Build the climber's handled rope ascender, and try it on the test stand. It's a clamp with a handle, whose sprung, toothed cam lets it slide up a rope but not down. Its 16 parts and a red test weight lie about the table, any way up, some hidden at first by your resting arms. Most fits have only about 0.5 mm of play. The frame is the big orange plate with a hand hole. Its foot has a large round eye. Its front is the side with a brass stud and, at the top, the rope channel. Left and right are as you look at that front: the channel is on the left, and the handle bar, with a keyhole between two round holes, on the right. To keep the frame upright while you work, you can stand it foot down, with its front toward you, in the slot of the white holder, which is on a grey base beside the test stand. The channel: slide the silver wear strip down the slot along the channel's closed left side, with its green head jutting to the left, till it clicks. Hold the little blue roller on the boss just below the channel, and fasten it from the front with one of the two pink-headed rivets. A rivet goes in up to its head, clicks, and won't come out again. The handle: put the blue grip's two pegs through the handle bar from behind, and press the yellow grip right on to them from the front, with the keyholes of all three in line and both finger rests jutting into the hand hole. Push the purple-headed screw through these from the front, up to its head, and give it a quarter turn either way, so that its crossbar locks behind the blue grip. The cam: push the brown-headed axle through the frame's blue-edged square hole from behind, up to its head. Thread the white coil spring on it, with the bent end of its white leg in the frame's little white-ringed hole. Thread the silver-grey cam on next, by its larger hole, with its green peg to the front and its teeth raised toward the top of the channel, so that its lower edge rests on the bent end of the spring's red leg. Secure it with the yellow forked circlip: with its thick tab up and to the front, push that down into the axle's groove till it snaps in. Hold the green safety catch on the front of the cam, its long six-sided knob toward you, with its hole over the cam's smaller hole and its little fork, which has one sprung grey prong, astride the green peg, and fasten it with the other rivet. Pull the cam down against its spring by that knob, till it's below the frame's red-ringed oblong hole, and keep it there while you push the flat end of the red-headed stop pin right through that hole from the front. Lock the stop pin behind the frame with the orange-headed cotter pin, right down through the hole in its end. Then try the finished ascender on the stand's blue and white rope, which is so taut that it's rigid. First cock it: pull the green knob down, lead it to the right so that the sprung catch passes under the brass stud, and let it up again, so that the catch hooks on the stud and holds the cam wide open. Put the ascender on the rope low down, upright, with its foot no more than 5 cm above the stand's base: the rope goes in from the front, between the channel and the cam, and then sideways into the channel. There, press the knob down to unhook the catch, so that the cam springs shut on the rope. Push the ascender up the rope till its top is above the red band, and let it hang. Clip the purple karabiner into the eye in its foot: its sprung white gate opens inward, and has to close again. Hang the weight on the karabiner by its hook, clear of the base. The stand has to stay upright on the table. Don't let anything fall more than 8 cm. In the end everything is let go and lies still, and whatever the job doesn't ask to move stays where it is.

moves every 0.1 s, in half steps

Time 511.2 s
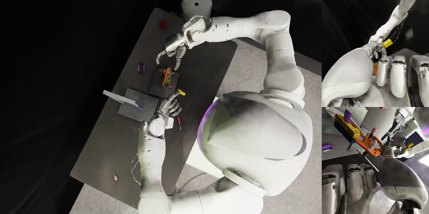C584 R512727335475564428591490460083e624680357 L522706293566458562535590524001e497659184

hold
hold
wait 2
R508484497485502494460
R519468496471504488460
R525466497470504486483
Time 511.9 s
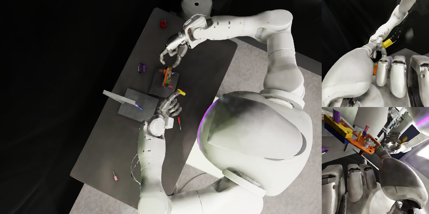C584 R515722334477555420590479461042e625679357 L522706293566458562536590524001e497659184

R525466497468504486500
R523466497468504486500
R523466497468504486500
R525466497468504486500
R525466497470504486500
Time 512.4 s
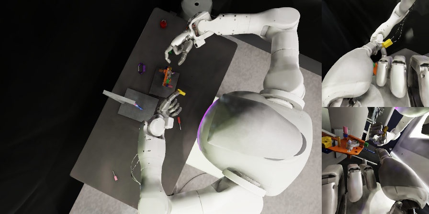C584 R521714333479532408584458467042e629676357 L522706293566458562536590524001e497659184

R523468497470504486500
R523468495468506486500
R523472493468506486500
R521476491468504484500
R520480486468504484500
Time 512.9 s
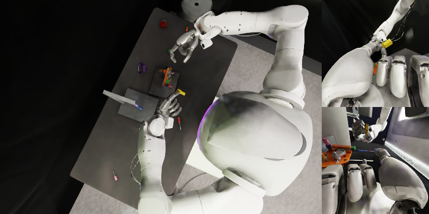C584 R528704330477503403575437481042e635672357 L522706293566458562536590524001e497659184

R520484486470504486500
R518490482468504486500
R517492480468504486500
R510496489483502492500
R508500487483502492500
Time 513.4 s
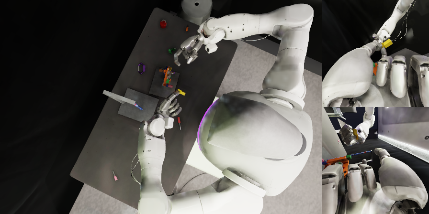C584 R532701325473481406567426496042e638670356 L522706293566458562536590524001e497659184

R511500477473504488500
R508504485481504491500
R506506485483502492500
R507506477477502489500
R507506481481504491500
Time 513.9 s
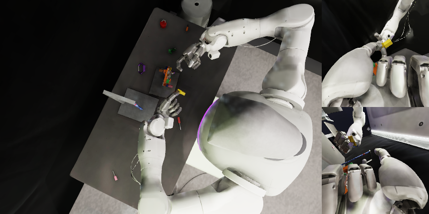C584 R534702319468465412560421510042e640669356 L522706293566458562536590524001e497659184

R504508482481504491500
R505512478479502491500
R505512474479502491500
R504506484487502494500
R504508486489502494500
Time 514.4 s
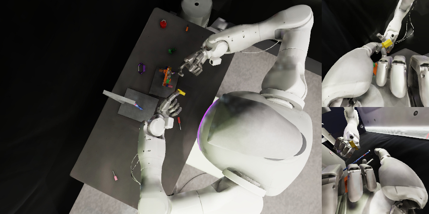C584 R535704314463454419555419522042e640671356 L522706293566458562536590524001e497659184

R503512480483502492500
R503514476481502491500
R503510480487502494500
R502510482487502494500
R503514478481504491500
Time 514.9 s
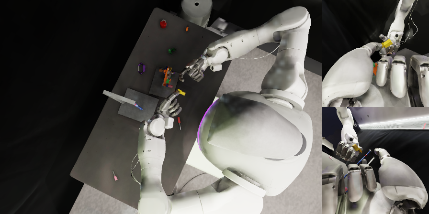C584 R536706309458444428550420533042e639673355 L522706293566458562536590524001e497659184

R503514476481504491500
R502510482485502494500
R502512482485502494500
R503512478485502492500
R503512478485502492500
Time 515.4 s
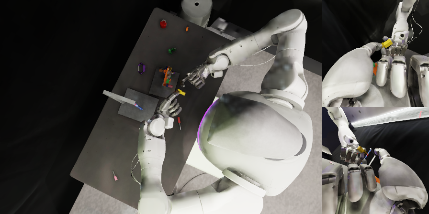C584 R537709303453437438545422544042e638676355 L522706293566458562536590524001e497659184

R502510482485502494500
R502506488490502497500
R502506488492502497500
R502508486491502495500
R502508488489500494500
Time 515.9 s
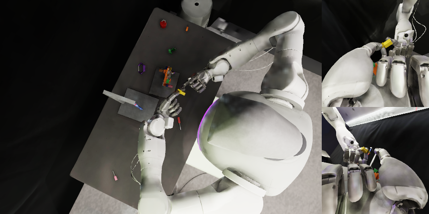C584 R537711300449434444543425550042e638679355 L522706293566458562536590524001e497659184

R501508490490500497500
R502506488492502497500
R501504490492502497500
R501506492492500497500
R501504492494500497500
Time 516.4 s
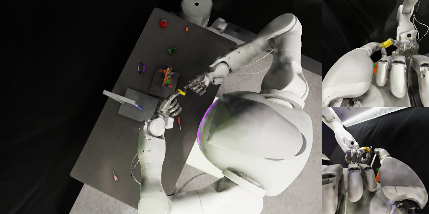C584 R538712297447431450541428556042e637681354 L522706293566458562536590524001e497659184

R501502494
R501502496496502497500
R499502494
R499500492496500499500
R499500494496500499500
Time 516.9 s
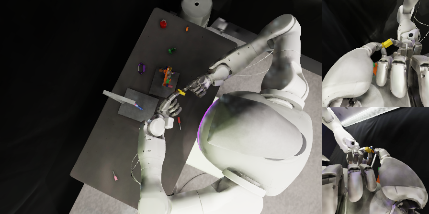C584 R537712295446431453540429558042e637682354 L522706293566458562536590524001e497659184

R497500494496500497500
R497500494494500497500
R499500492
R499500492496500497500
R499500494
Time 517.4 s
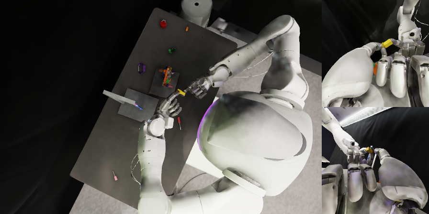C584 R537712294444430455539430560042e636683354 L522706293566458562536590524001e497659184

R499500492496502497500
R499500494
hold
hold
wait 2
R498498500500498500485
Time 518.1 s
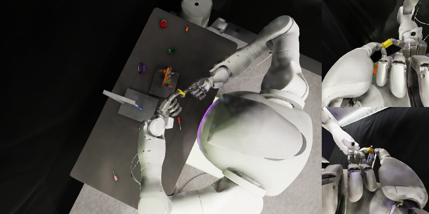C584 R537712293443430457539431561036e636684353 L522706293566458562536590524001e497659184

R496496499500496502485
R494496499
R494494497500496500500
R494494497
R494496499502498502500
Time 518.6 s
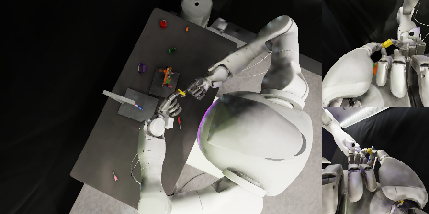C584 R535711292445430455537431562025e635684354 L522706293566458562536590524001e497659184

R496496499502496502500
R496494497
R494494499500496502500
R494494497
R496496497
